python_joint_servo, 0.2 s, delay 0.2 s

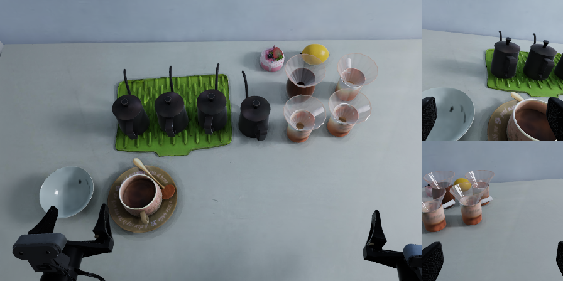R joints -6 2 -1 1 18 -1, 180 -319 171, 97 -9 -23, -10 -100 0, 100. L joints -2 -2 0 3 22 -9, 176 306 169, 97 3 -24, 6 -99 9, 100. Camera -1 6 862, 44 6 -90, 5 -100 -4
right.servo_j([-0.098, 0.033, -0.009, 0.011, 0.316, -0.010])
right.gripper.move(0.100)
left.servo_j([-0.041, -0.039, 0.004, 0.057, 0.386, -0.155])
left.gripper.move(0.100)

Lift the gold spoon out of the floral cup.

left.servo_j([-0.051, 0.119, -0.063, 0.026, 0.410, -0.203])
left.gripper.move(0.086)
